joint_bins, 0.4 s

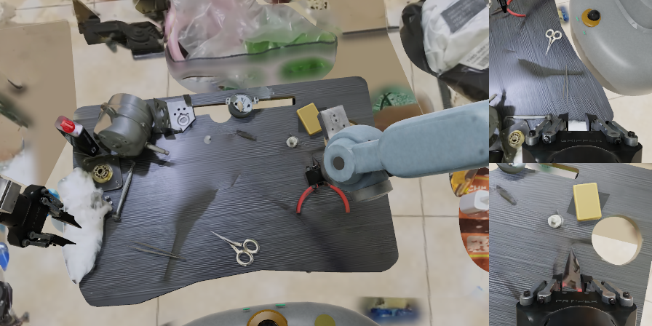R joints 16 60 -103 91 131 -8 38, 397 -146 15, 17 3 -98, 20 -98 0, 27. L joints -38 -22 106 -97 -20 -11 48, 314 286 161, -16 -40 -90, -93 37 0, 25. Camera 117 35 1126, 28 -3 -96, -12 -99 0

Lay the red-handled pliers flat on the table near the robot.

140 118 134 147 131 122 139 29 128 128 128 128 128 128 128 65
